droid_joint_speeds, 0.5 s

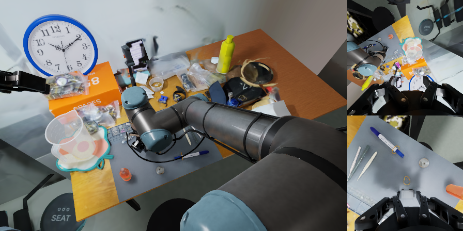R joints 123 -61 101 -129 -90 -23, 436 136 27, 0 0 -100, -83 55 0, 52. L joints 72 -126 111 -103 -82 -16, 377 355 432, 49 -2 -87, 2 100 -1, 88. Camera 85 -1 769, 56 4 -83, 4 -100 -2

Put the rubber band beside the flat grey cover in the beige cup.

[-0.05, -0.19, 0.11, 0.08, 0.00, -0.04, 0.50, 0.00, 0.00, 0.00, 0.00, 0.00, 0.00, 0.00]
